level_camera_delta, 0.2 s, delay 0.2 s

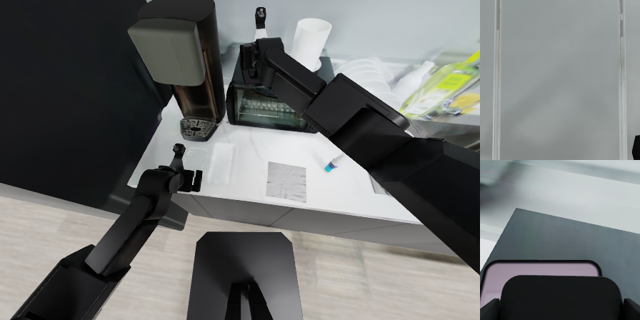R 54 287 582, -10 51 86, 99 -1 12, 71. L -186 496 215, 6 88 46, 99 0 -14, 91. Base. Camera 510, 0 87 50, 100 0 0

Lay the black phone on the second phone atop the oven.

R496500500500500501485 L500500500500500500501
